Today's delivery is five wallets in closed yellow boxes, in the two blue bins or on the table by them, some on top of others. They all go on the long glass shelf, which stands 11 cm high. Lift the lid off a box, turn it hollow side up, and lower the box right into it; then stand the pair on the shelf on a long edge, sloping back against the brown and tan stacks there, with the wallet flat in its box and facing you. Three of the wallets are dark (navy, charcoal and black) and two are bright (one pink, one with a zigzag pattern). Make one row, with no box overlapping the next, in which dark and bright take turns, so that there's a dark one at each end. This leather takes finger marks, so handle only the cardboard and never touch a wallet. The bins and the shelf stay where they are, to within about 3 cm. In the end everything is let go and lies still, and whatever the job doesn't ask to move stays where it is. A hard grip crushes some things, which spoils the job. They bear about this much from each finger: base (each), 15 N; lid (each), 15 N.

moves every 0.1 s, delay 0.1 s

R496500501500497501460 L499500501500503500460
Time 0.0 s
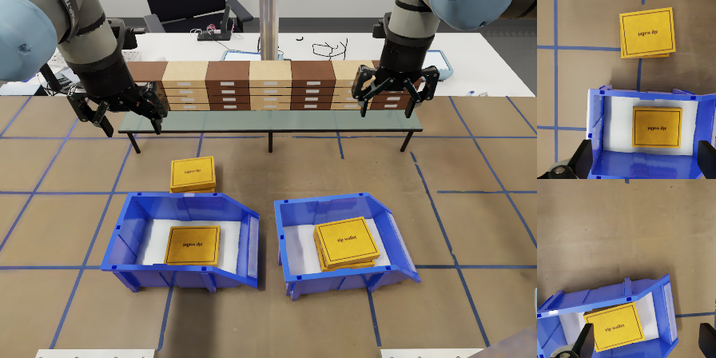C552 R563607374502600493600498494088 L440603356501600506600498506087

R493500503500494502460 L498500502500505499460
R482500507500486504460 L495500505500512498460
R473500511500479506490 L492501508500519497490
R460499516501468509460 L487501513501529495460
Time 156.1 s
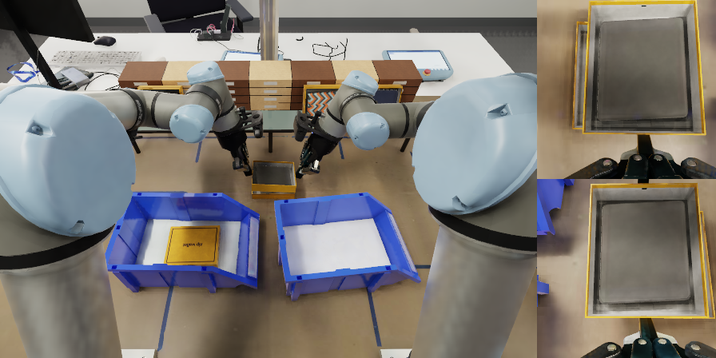C552 R524675389460590486498514599000 L489672388527595487502486401000

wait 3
R498500502 L500501501
R498500504 L500501502
R498502508 L500503506
R498503512 L500505510
R498507514500499499500 L500508512
R498510515 L500511513499499499500
R498512512 L500513510
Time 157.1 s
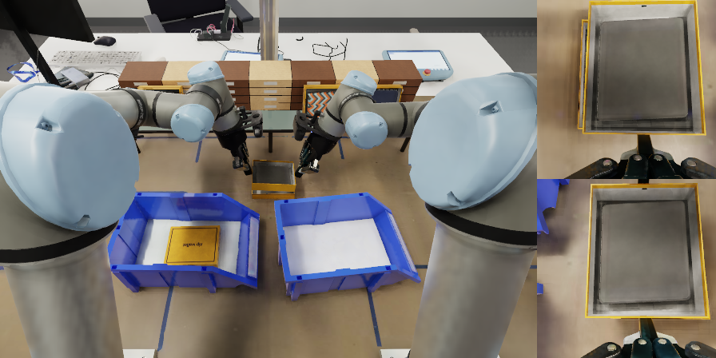C552 R524676392460591486498514599000 L489673391527595487502486401000

R498513509 L500514508
R499511506 L501512505
R499509504 L501510503
R501506504 L502507503
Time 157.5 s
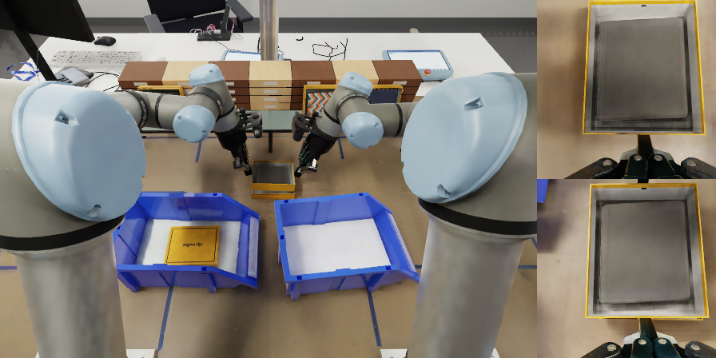C552 R524679394461591486497514599000 L489677393528595487503485401000

R502504505 L504504504
R503502505 L505503504
R504501506 L506502505
R504500505500500498500 L506503504501500497500
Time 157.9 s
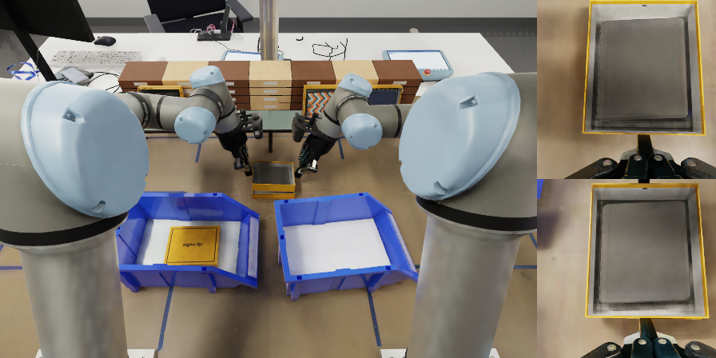C552 R524680394461591486497514599000 L489678394528595487503485401000

R503500505500500496500 L505505503501500495500
R502501504501500495500 L504508502502501494500
R501502503503500494500 L502510501503501493500
R500504502506500495500 L502511500505501494500
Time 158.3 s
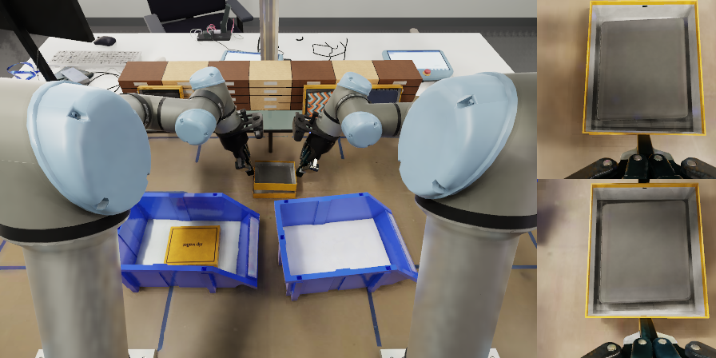C552 R525681395464592486498514599000 L490679395531594488503486401000

R500505502508500496500 L501511500508500496500
R500506500510500498500 L501510500509500497500
R499505500511500499500 L501509500511500498500
R499504500510500500500 L501506500510500499500
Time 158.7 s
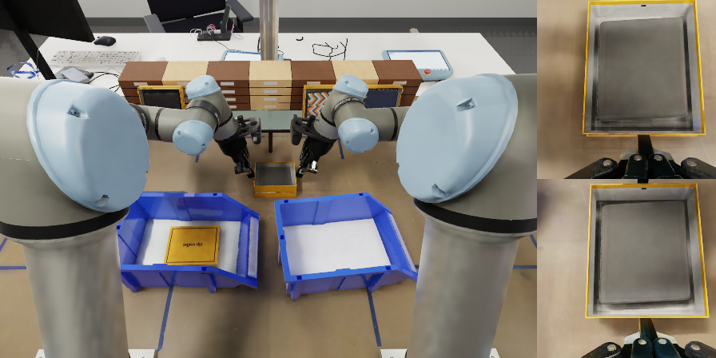C552 R525682396467594492498508600000 L491682395534594494502492400000

R499503500508500500500 L501504500508500499500
R501502500506500500500 L499502499505500500500
R503500500503500500500 L498501499503500500500
R506500500 L495500499
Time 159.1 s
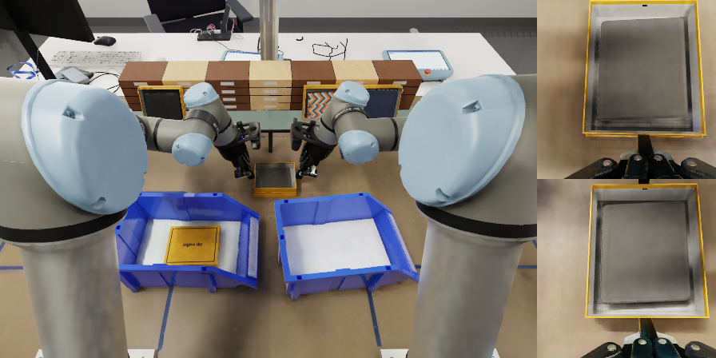C552 R525683396467594498498501600000 L491683395534594499502499400000

R508500501499500500500 L492500499499500500500
R508502501492500500500 L492503499492501500500
R507505500486500500500 L493505499486501500500
R504508500479501500500 L496508499479501500500
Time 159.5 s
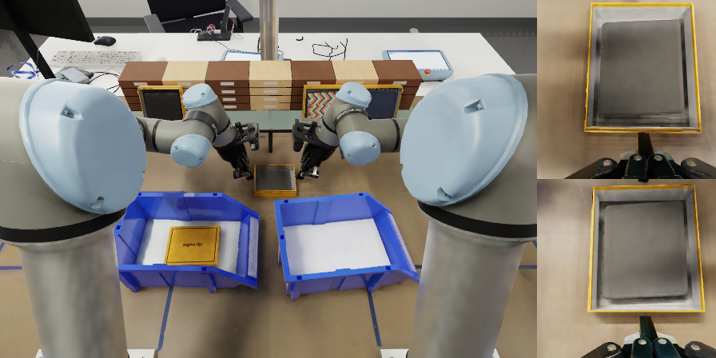C552 R527684396467594495498504600000 L489684395534594497502496400000

R503511499475501500500 L498511499475501500500
R502511500477501500500 L499511499476501500500
R502509500480501500500 L499509499479501499500
R501506500486500500500 L499506499486501499500
